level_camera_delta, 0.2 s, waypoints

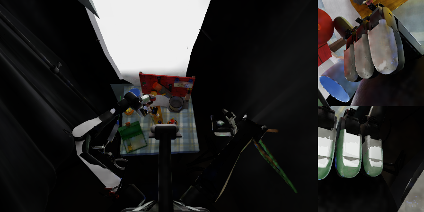R 346 931 436, 6 37 93, 72 -66 21, 60, tips 47 121 71, 59 41 84, 27 85 -5, 45 78 -12, 57 81 -32. L -55 948 549, 36 26 90, -20 96 -19, 39, tips 36 -105 74, 40 -44 81, 18 -76 6, 34 -76 -8, 48 -75 -21. Camera 1076, -1 88 47, 100 1 0

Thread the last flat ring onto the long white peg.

R500500500500500500502t500499500i500500500 L499499504500500499461t500500500i500500500
